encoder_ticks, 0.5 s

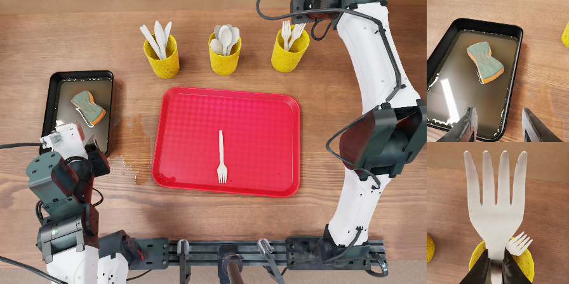R joints 6 127 126 -49 -2 -2, 573 -189 214, 63 8 -77, 13 -99 0, 9. L joints 19 35 24 -21 3 3, 252 323 166, 82 21 -54, 25 -97 0, 37. Camera 55 30 790, 29 0 -96, -2 -100 -1
2119,3495,3480,1486,2030,2024,9,2261,2444,2317,1813,2087,2079,37

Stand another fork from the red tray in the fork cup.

2117,3483,3285,1644,2040,2029,0,2261,2444,2317,1813,2087,2079,36
